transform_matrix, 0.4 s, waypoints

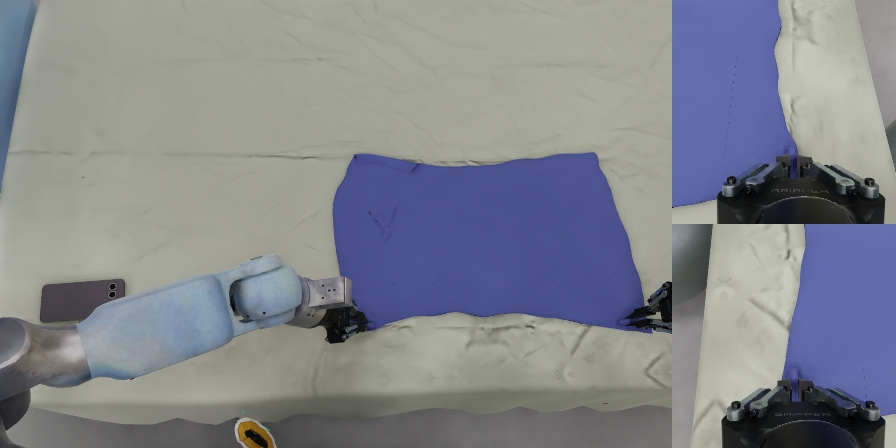R 381 -540 15, 1 34 -94, 100 -2 1, 9. L 390 -69 15, -1 -51 -86, -100 2 0, 9. Camera 169 -9 1122, 35 -1 -94, -3 -100 0
right matrix: 0.018 1.000 0.014 0.381 0.940 -0.022 0.341 -0.540 0.341 0.007 -0.940 0.015; gripper: 0.009
left matrix: -0.020 -1.000 -0.009 0.390 -0.862 0.022 -0.507 -0.069 0.507 -0.002 -0.862 0.015; gripper: 0.009

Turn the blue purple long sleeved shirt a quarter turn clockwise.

right matrix: 0.075 0.997 0.034 0.379 0.937 -0.082 0.340 -0.515 0.341 0.007 -0.940 0.017; gripper: 0.000
left matrix: -0.018 -1.000 -0.014 0.417 -0.866 0.023 -0.500 -0.045 0.500 0.003 -0.866 0.017; gripper: 0.000
